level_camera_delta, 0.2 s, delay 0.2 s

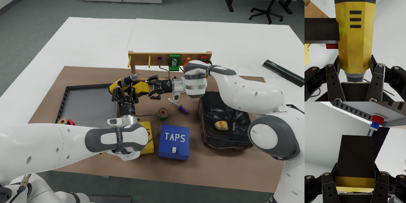R -62 658 558, -99 6 -9, 11 36 -93, 56. L -141 562 510, -13 -33 94, -68 -66 -33, 55. Camera 866, -1 81 58, 100 1 0

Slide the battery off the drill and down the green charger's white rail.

R521481496500500500460 L500502499500500500459
